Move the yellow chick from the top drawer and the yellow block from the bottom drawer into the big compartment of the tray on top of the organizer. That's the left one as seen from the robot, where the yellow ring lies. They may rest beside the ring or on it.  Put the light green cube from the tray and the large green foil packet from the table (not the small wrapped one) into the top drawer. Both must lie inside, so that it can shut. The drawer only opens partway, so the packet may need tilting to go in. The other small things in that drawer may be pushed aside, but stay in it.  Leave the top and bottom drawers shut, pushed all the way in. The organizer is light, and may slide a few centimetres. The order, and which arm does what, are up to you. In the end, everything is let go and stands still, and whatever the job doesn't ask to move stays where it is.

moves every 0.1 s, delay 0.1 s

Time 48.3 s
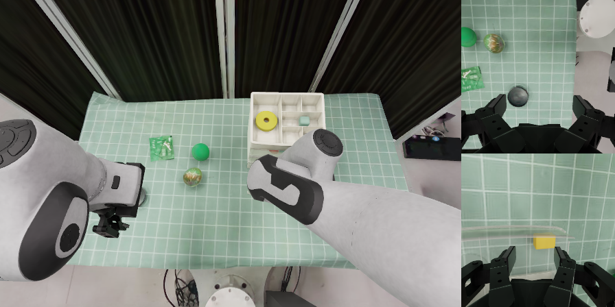C568 R528700306476597501403476502050e554558224 L440644278502600499496499400085e435557161

R495523503
R495517504
R495515504
R495514504
R495513503
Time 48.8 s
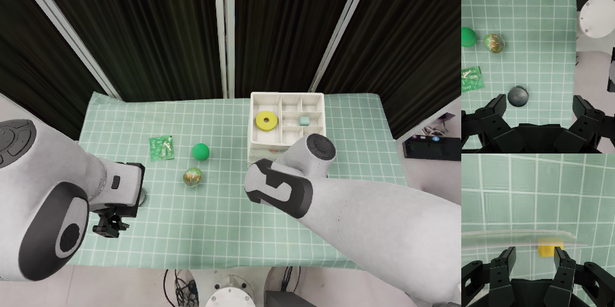C568 R528707306478597500403478503050e553561230 L440644278502600499496499400085e435557161

R495514502
R496515502
R496513502
R497510503
R497508503
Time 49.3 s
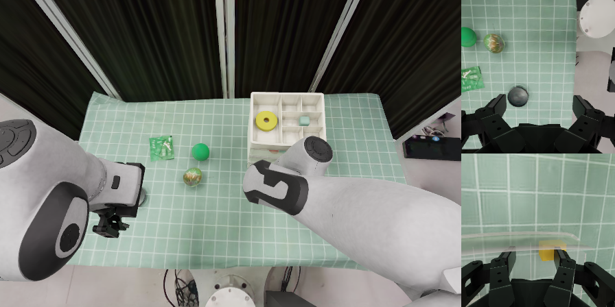C568 R528710306478598500403478503050e552562232 L440644278502600499496499400085e435557161

R497506503
R497505503
R497505502
R497505502
R497505502
R497505502
R497505502
R498505502
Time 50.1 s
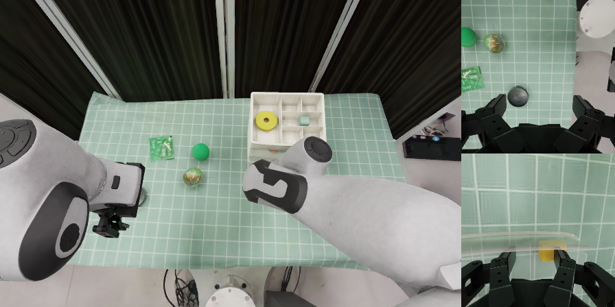C568 R528710306477597500403477503050e552562232 L440644278502600499496499400085e435557161

R499504502
R500504501
R500504500
R500504499
R500503498
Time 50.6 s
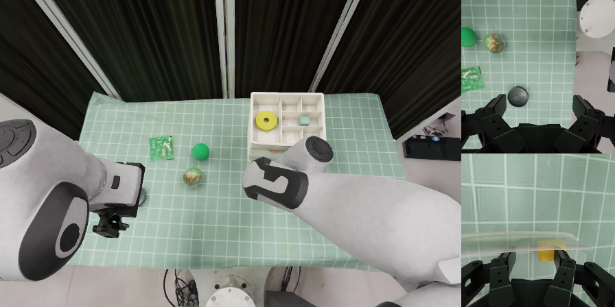C568 R527711307476597501403476502050e552563233 L440644278502600499496499400085e435557161

R500503498
R500503498
R500503498
R500503498
R501503498
R501502498
R502502498
R502501498
R502501499
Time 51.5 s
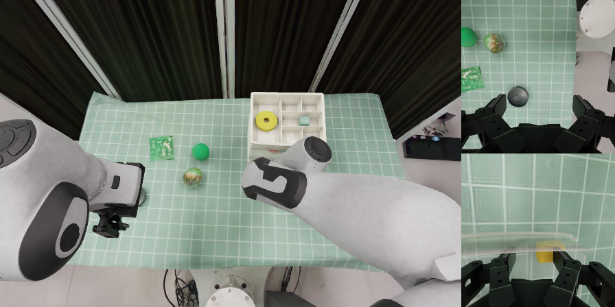C568 R526711307475597500403475502050e552563234 L440644278502600499496499400085e435557161

R503500499
R503500499
R509500498
R515500496
R520500495
R524500493
R526500491
R526500489
R523499488
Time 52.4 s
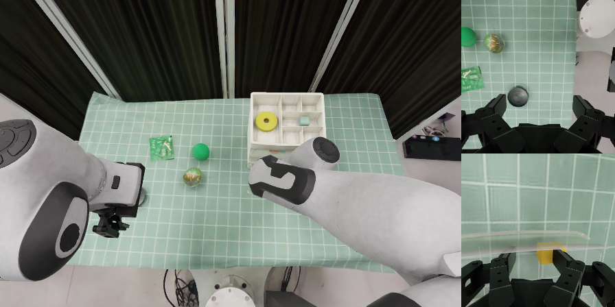C568 R531712307475597501403475502050e554563235 L440644278502600499496499400085e435557161

R521498488
R516497489
R513497489
R510496489
R509496489
